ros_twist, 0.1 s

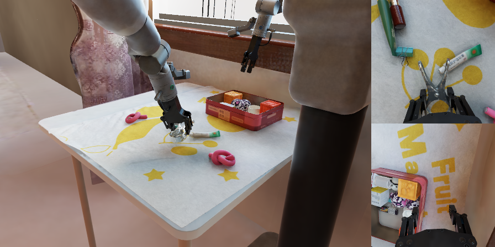R 468 -310 142, 10 26 -96, 20 -95 -23, 56. L 349 152 41, 9 -40 -91, -87 -48 12, 39. Camera -225 623 384, 70 -60 -40, -65 -76 0

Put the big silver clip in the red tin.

right_twist: {linear: {x: 0.000, y: 0.000, z: 0.000}, angular: {x: 0.00, y: 0.00, z: 0.00}}
right_gripper: {position: 0.056}
left_twist: {linear: {x: -0.025, y: -0.115, z: 0.169}, angular: {x: 0.10, y: -0.11, z: -0.35}}
left_gripper: {position: 0.028}
